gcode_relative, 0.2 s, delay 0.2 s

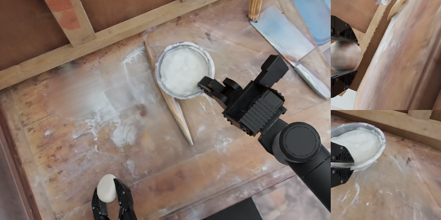R 415 -203 94, 58 16 -80, -71 -39 -60, 10. L 280 116 71, 94 -12 -31, -3 91 -42, 53. Camera 188 5 1090, 21 -9 -97, -39 -92 0

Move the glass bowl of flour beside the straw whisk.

T1 G91 G1 X10.7 Y-24.5 Z-3.1 A0.0 B0.0 C-4.1 S0.0
T2 G91 G1 X-1.0 Y12.5 Z-6.7 A7.5 B0.7 C2.9 S33.0
